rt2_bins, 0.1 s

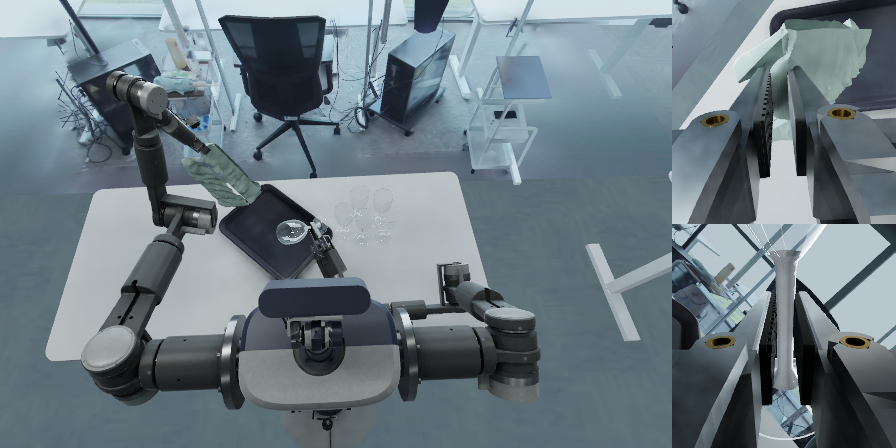R 482 33 206, 90 42 14, 19 -65 73, 8. L 604 335 499, 32 -15 -94, -71 -69 -13, 8. Camera -106 -24 1313, 48 -2 -88, -4 -100 0

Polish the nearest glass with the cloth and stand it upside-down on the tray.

0 136 137 138 118 119 128 255 128 128 128 128 128 128 255
